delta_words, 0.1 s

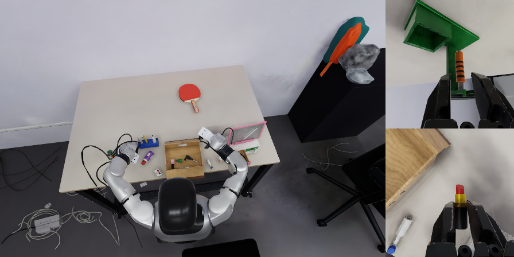R 88 970 528, -13 89 43, 60 -27 75, 15. L -412 977 456, -63 76 17, -26 -1 -97, 23. Camera 1051, -1 84 54, 100 1 0

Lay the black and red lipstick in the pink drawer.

R left 8 up 19 near 35 tipnear 4 ccw 9 tipright 4 close 15 L right 0 open 1
